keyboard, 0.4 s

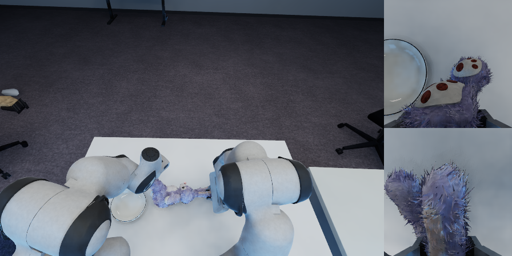R 108 996 462, -64 76 13, 8 23 -97, 26. L -180 910 493, -12 98 14, 66 -2 75, 45. Camera 1070, 2 73 68, 100 -2 0

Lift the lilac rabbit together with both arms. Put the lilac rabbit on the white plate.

R> d2 r53 s6 e1 z36 L> a9 r39 x9
